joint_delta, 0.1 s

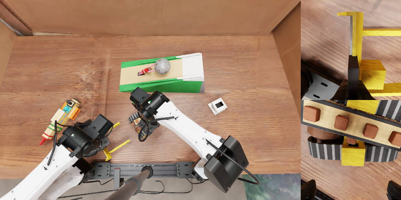R joints 45 94 73 -74 -2 2, 194 -49 120, -4 -1 -100, 68 -73 -3, 71. L joints -38 57 44 -77 -4 -70, 111 182 112, 5 5 -100, 54 -84 -2, 8. Camera 53 -33 850, 33 0 -95, -1 -100 0

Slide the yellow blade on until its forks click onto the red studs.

R498500514503512484501 L500500500500500500492
